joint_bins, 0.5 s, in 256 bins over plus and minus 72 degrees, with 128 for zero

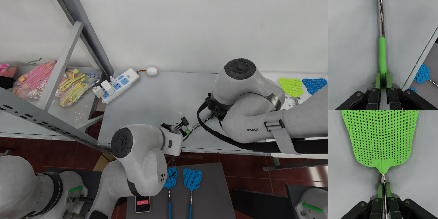R joints 62 21 -13 -136 -3 155 108, 343 -117 16, 6 -9 -99, -81 -58 0, 8. L joints 25 -69 -111 -147 -127 136 66, 230 44 15, 28 -41 -87, -82 -58 1, 12. Camera 66 71 654, 42 6 -91, 7 -100 -3

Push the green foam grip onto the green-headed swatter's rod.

128 128 128 128 128 128 128 1 128 128 128 128 128 128 128 1
